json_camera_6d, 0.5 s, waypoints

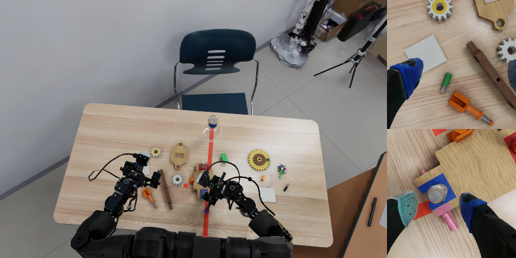R 52 259 1183, -45 17 87, 46 -79 40, 39. L -184 163 1138, 23 -19 96, 93 33 -16, 80. Camera 1249, 1 -44 -90
{"right": {"position": [0.052, 0.259, 1.183], "rotation": [-0.761, -0.585, -0.280, 0.464, -0.793, 0.395], "gripper": 0.039}, "left": {"position": [-0.184, 0.163, 1.138], "rotation": [0.281, -0.926, -0.251, 0.933, 0.325, -0.156], "gripper": 0.080}}

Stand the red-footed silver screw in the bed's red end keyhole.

{"right": {"position": [0.047, 0.265, 1.201], "rotation": [-0.764, -0.581, -0.280, 0.462, -0.796, 0.391], "gripper": 0.040}, "left": {"position": [-0.184, 0.163, 1.138], "rotation": [0.282, -0.926, -0.251, 0.932, 0.326, -0.156], "gripper": 0.080}}
